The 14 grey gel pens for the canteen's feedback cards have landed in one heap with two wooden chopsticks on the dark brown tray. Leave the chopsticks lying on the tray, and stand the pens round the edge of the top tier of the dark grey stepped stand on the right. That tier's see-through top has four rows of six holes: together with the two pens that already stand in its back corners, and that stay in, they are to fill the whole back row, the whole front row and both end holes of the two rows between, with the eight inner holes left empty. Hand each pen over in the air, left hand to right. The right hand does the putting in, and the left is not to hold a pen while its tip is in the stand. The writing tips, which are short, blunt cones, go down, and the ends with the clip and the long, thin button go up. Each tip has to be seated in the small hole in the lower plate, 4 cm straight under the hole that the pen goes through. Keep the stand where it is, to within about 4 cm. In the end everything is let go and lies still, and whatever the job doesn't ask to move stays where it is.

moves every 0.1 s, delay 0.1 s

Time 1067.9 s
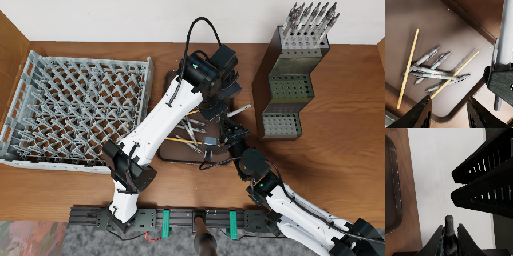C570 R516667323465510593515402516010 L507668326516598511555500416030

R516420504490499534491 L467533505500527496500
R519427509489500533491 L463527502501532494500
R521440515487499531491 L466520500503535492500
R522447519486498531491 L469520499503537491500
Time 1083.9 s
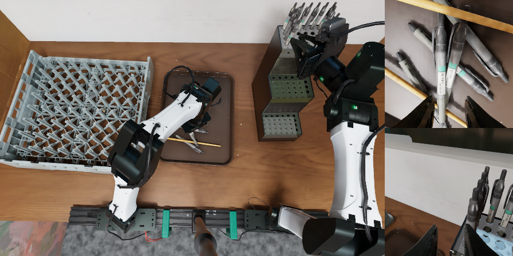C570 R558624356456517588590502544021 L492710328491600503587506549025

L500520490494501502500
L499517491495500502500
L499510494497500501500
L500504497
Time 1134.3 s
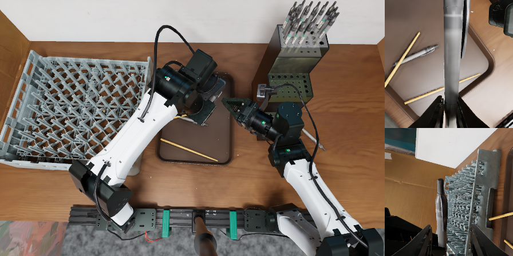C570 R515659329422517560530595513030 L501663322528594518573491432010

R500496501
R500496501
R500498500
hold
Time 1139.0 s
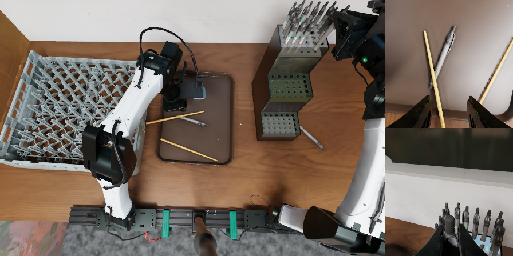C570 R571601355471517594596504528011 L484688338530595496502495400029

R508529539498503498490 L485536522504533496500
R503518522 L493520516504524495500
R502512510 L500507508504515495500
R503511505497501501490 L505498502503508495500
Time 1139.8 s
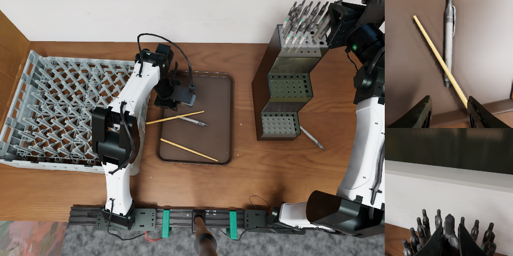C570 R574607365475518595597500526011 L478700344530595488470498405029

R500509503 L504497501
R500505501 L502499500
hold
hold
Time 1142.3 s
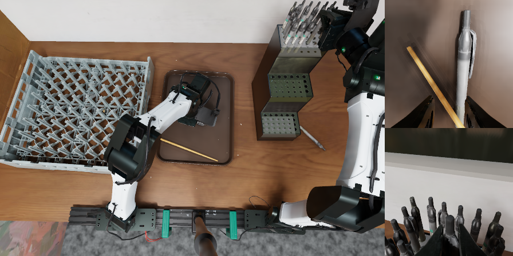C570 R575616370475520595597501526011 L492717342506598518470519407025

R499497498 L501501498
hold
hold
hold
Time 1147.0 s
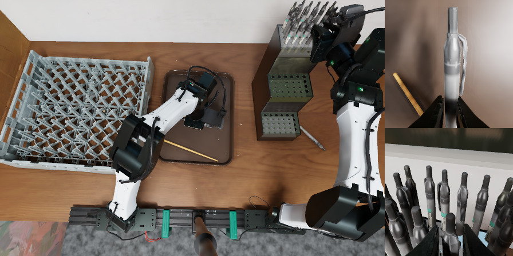C570 R574626370475518595597500525019 L499712334512599502475505403010

R505498476 L511429499503471487491
R496495466499499502500 L511432497502469487491
R491494461 L512432496502469487491
R479506466493496510505 L512431494502468487491
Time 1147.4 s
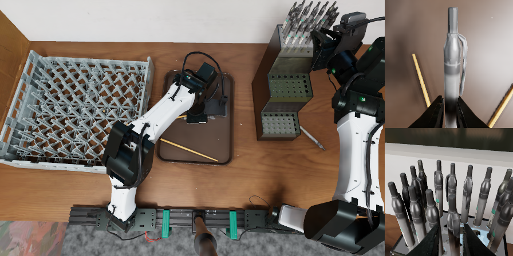C570 R573625362475518595597501525019 L500699333516599505502505400010

R471517471489494517505 L512430493502468487491
R467528477484492523505 L511430492502468487491
R462532478482491526500 L511431492502468486491
R461530477482491528500 L510431491502467486491
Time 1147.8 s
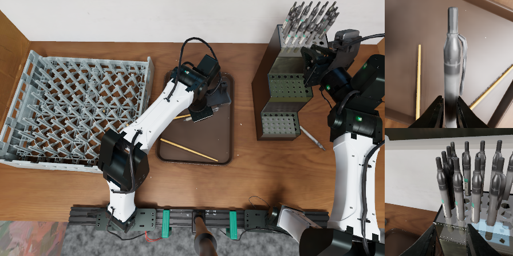C570 R565629351467523592594516530024 L502686332519598507533501406010

R460527475482492528500 L508431490501467487491
R460526475481492529500 L508431490502467487491
R460527475480492529500 L507432490502467487491
R461528475480492529505 L504446491503476489491
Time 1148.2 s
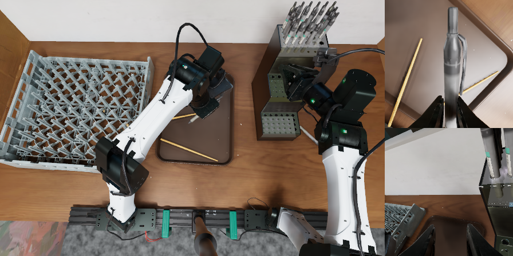C570 R552638343453526584583544533025 L504673330521597510561495421010

R461526475480492528505 L502458494505485491491
R462525475481492528500 L500469494505493494491
R462524475480491528500 L499471494505497495491
R462526475479491529500 L499471494506498495491
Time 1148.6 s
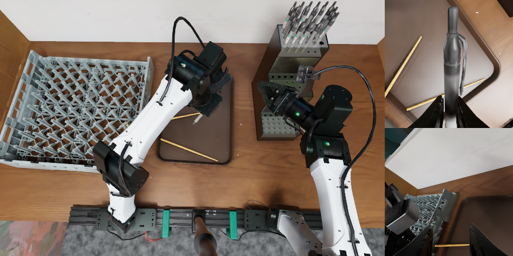C570 R539646335439524575566569531029 L505668329523597512573491432010

R461527474478491529500 L500472495506499495491
R461526478478492527500 L499474495506500495491
R462525482478493524500 L499480497505500497491
R463520499482496517500 L499490498503500498491
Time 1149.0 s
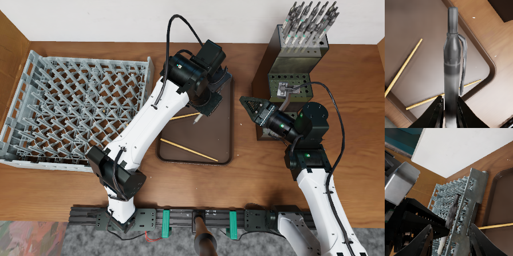C570 R526653327426516565542587526029 L505663328526595516573491432010

R464518514485499511500
R478516518488502506500 L500504500
R493512515491505503500 L500505501
R501502511496505501500 L500504500
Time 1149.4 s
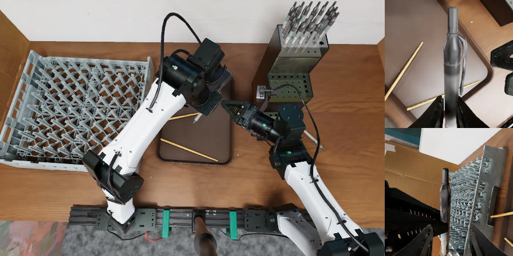C570 R514658327420515558530594518029 L505660327528594518573492432010

R502501508497503501500 L500504501
R501501507498502500500 L500504500
R501501507498502500500 L500504500
R501500506 L499505500
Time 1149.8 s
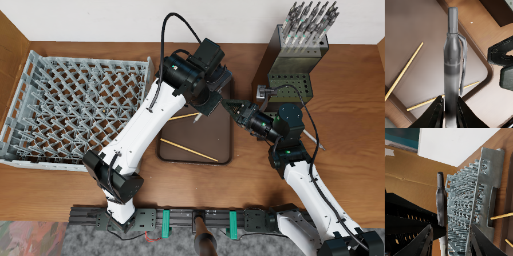C570 R515659328421515560530594515029 L505660328528594518573492432010

R500498505 L499503500
R500496503 L500502500
R499496502
R499498500
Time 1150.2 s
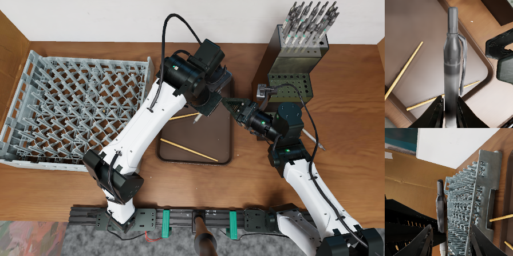C570 R515659329422516561530594514029 L505661327527595518573492432010

hold
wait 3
L504501496499502500491
L509501492499504500491
L513501488500505501491
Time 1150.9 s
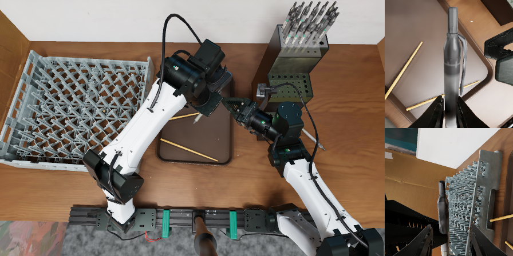C570 R515658329422516561530594514029 L505661327527595518573492432010

L514501487500505501491
L514501487500505501491
L513501488499505500491
L508500493499503500491
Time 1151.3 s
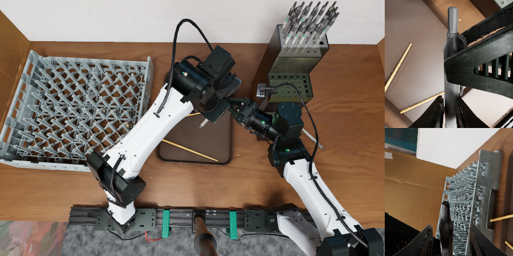C570 R515658329422516561530594514029 L510661322529595516568492427010

L503501497
hold
hold
R500500500500500500471
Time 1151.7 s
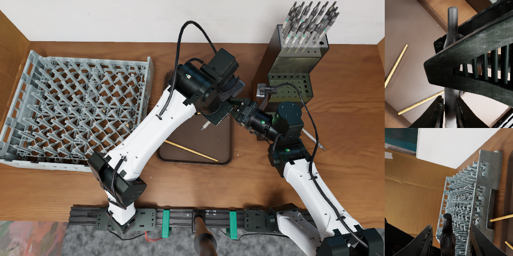C570 R515658329422516561530594514029 L511661321529595515567492426010

R500500500500500500471
R501501500500500500491
R501501500500500500491
R501501500500500500491
L500500501500500500515
L500500501500500500515
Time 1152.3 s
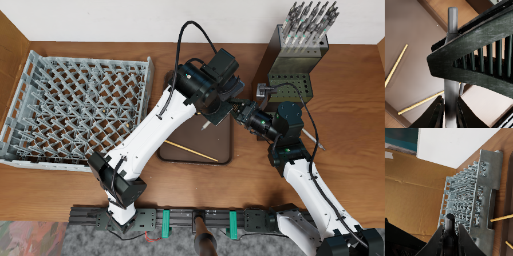C570 R515658329422516560530594514010 L511661321529595515567492426011

L500500501500500500512
hold
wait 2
L495482498501500500506
L490464495501500500506
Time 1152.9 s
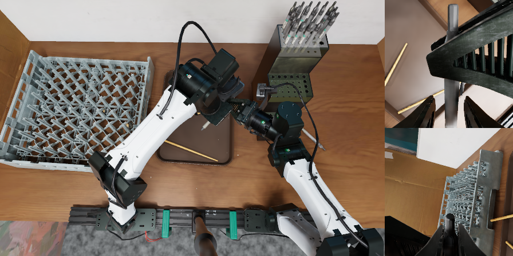C570 R515658329422516560530594514010 L511661320528595514567491426025

R516486506505503492492 L493468498
R531472511509506485492 L499482502503501497500
R544452516518508479492 L499499502
R546438516525507476492 L498502501
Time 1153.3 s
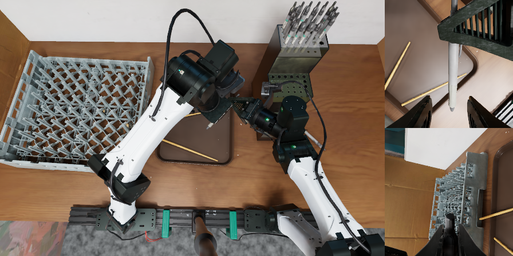C570 R521657331427525563539592508010 L510652319529594516567492426029

R547440516525506474492 L498501501
R547446516524506472492 L498502501
R548448517523506471492 L476505499502496500500
R548453518521507471492 L455507496504491500500
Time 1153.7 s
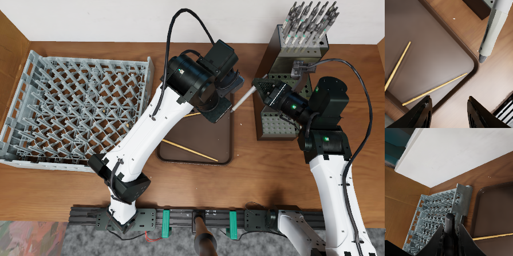C570 R536639336438528574560577521010 L509653320529595515567492426029

R549456519520508471492 L435506491505487500500
R549456519518508471492 L430497490508486498500
R550456518517508471492 L430498490509486498500
R551456518517508471492 L431504491508486500500
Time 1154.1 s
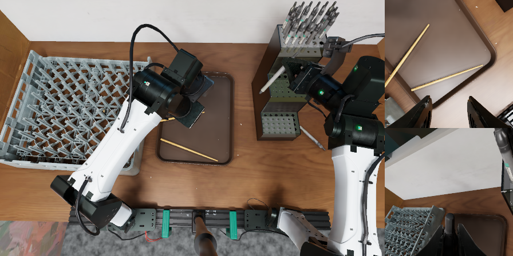C570 R552624342453529584580553527010 L490656319528593523576493436029

R550456517517508471492 L432509491507486501500
R550457517516509471492 L433510491507487501500
R548461518515509473492 L434510491508487501500
R547465520514509474492 L435509490508488501500
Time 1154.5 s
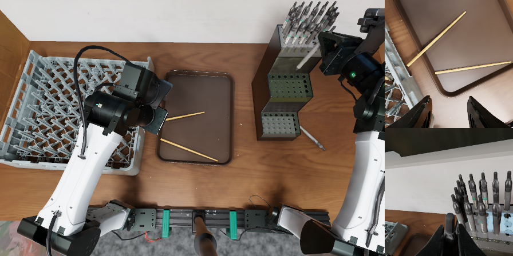C570 R568608348469524592594523526010 L466658317523591534587496451029

R533490532509506481492 L437510490507489500500
R521511543505504488492 L439510490507490500500
R511524543500502494492 L464508492505496499500
R506526537498502498492 L488504494503502499500
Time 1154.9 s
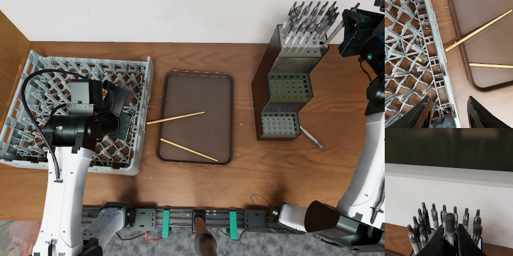C570 R579604359478518596598503521010 L443661315514589544595501469029

R501515522 L503502496502505499500
R500505509 L504502497501504499500
R500502503 L503502497
R499501503 L503502497
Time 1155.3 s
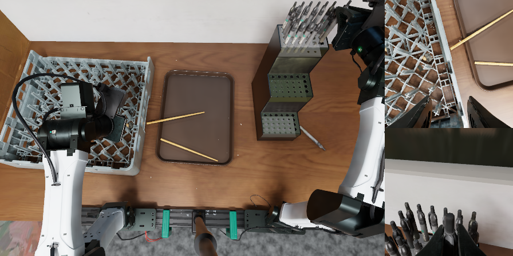C570 R580609365480520596598502520010 L441661315515588545594501466029

R499501502 L502502498
R499502502 L501500498
R499502502 L501500499
R499502502
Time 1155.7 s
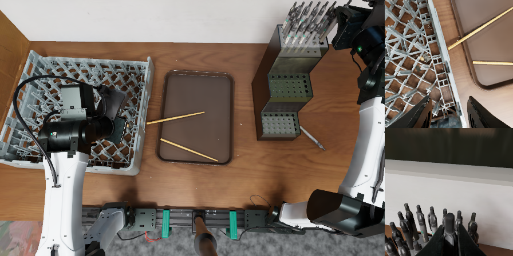C570 R580609366480519596598502520010 L442662314516588545594500465029

R500503502
R500503501
R500503501
R500502501
R500502501
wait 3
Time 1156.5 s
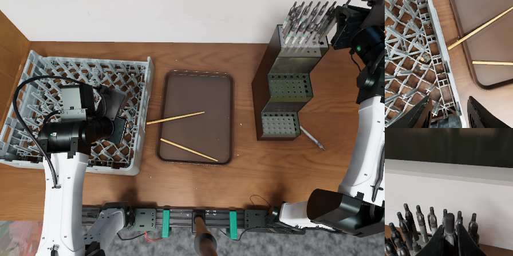C570 R580610366480520596598502520010 L442662314517588545594500465029

hold
R500502503
R499503507
R499505509
R500505508
R500503504
R500502502
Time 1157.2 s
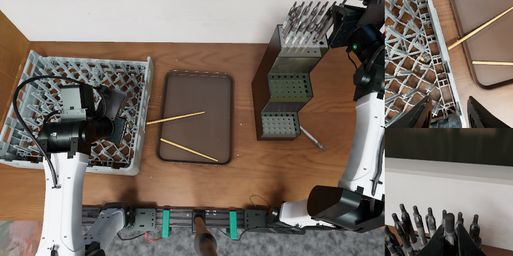C570 R579611369480520596598502520010 L442662314517588545594500465029

R500505501
R501509500
R500511500
R500510499
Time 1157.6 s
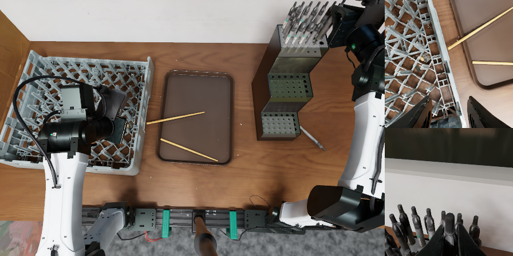C570 R580613370480519596598501520010 L442662314517588545594500465029

R500505497
R499501496
R499497496
R499496496
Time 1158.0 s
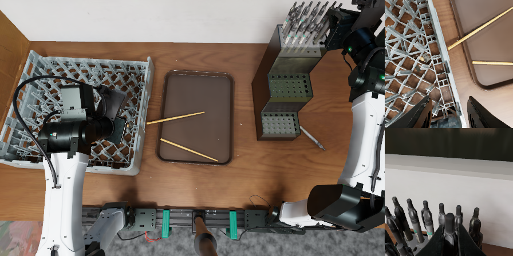C570 R580616370480521596598502520010 L442662314517588545594500465029

R499496495
R499495495
R499495495
R499493495
R499494496
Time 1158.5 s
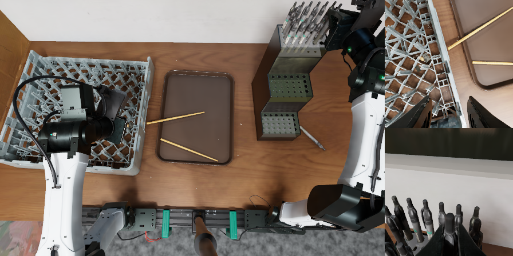C570 R580616370480521596598502520010 L442662314517588545594500465029

R499496497
hold
hold
hold
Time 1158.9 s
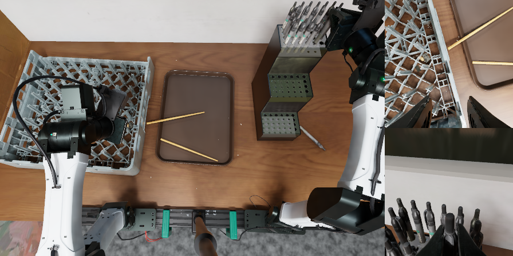C570 R579615369480520596598502520010 L442662314517588545594500465029

hold
R500501500501500499492
R500502500
R500503500
R500503501
R500504501
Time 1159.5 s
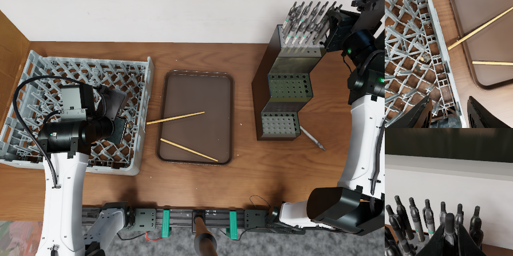C570 R580616369480520596598502520010 L442662314517588545594500465029

R500505502
R500504501500499497492
R499503501501499495492
R499502501501499495492
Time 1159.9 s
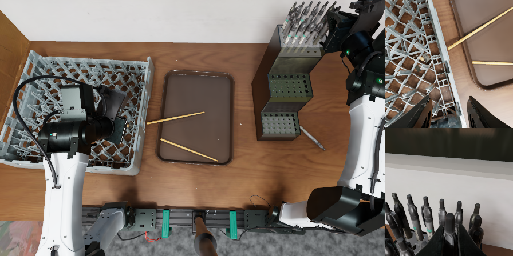C570 R580617370480519596598501520010 L442662314517588545594500465029

R500502500501499496492
R500502500500500502492
R501502500499501507492
R501502500499501507492
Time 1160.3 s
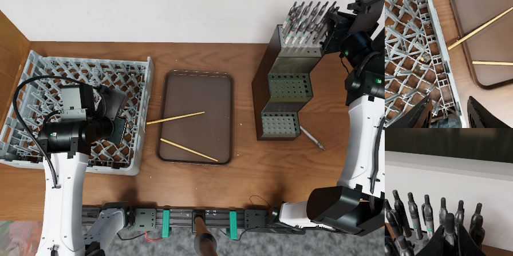C570 R579618370480520596598499521010 L442662314517588545594500465029

R501501499499501506492
R501502499500500501492
R500503498501500498492
R500504499
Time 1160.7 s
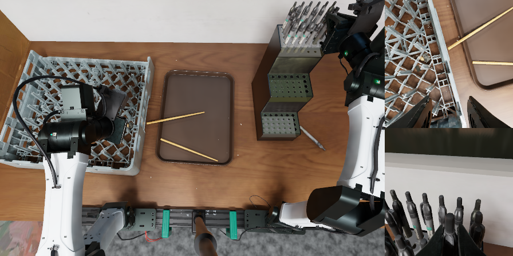C570 R580619370480520596598502519010 L442662314516588545594500465029

R500505499
R500503499
hold
hold
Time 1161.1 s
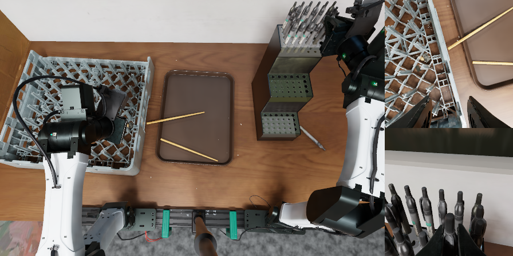C570 R580621370480520596598502520010 L441662314516588545594500465029

R500498499
R500498499
R500498500
R500499500
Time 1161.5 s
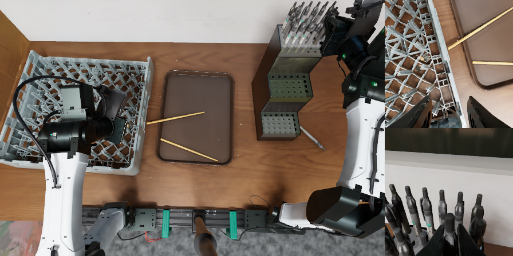C570 R580620370481519596598501520010 L441662314516588545594500465029

hold
hold
R500503500
R500506500
R500511500
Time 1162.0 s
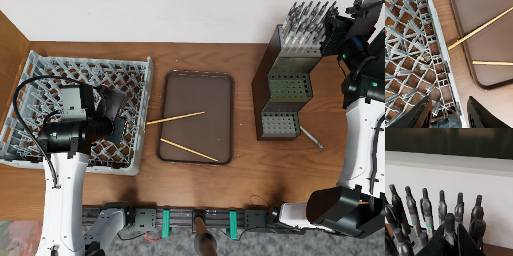C570 R580620370481519596598500520010 L441662314516588545594500465029

R500512500
R500512500
R500510500
R500509499
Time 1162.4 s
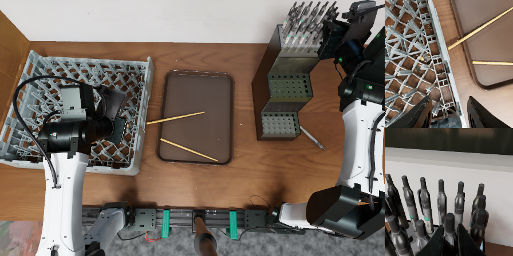C570 R580624370481519596598500520010 L441662314516588545594500465029

R500510499
R500507499
R500504500
R499503500499500501514
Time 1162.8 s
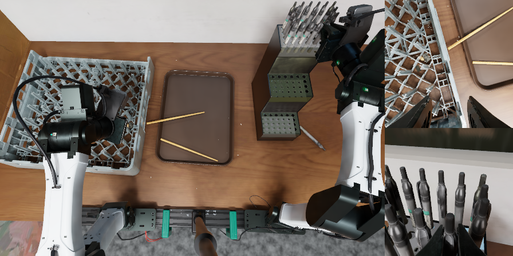C570 R580626369481519596598500520010 L441662314516588545594500465029

R499503500499500501509
R500503500499500501506
R500502500
hold
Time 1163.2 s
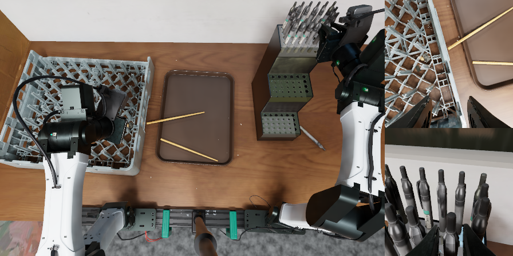C570 R580626369481519596598500520019 L441662314516588545594500465029

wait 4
R502500487
R504498475
R497495465500500501500
R492492462500501501500
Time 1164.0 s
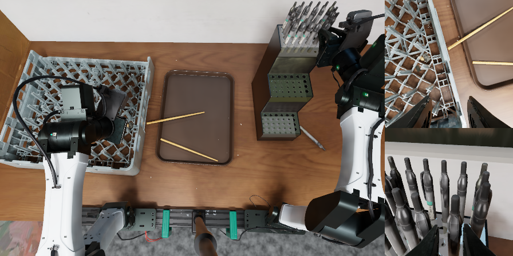C570 R579627365481520596598501519019 L441662314516588545594500465029

R498505468497508507500
R507518476494515512500
R516531483491521517500
R521535485490524519500
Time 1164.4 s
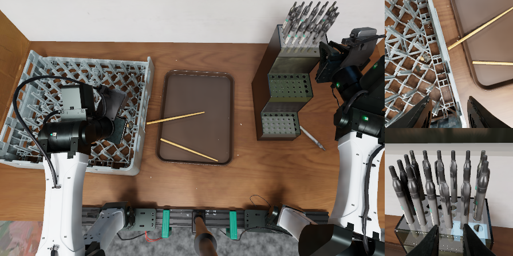C570 R578628353487521597599507512019 L441662314516588545594500465029

R520533484490525520500
R520530483491526520500
R521529483492527519500
R521530482491527519500
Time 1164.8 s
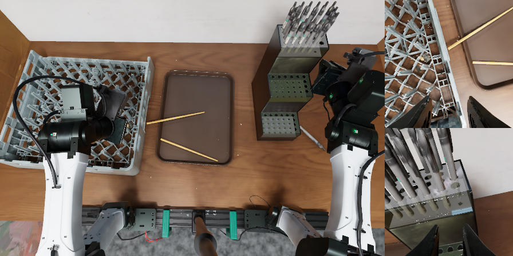C570 R583638347505531595596526487019 L441662314516588545594500465029

R521531481491527519500
R521530481492527519500
R520530481493527519500
R520530481493527519500
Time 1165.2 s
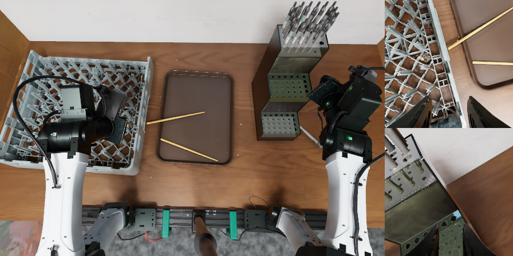C570 R588649340521544588583540460019 L441662314516588545594500465029

R519530482492527518504
R518529483492527518500
R518529485493527518500
R518530487493527518500
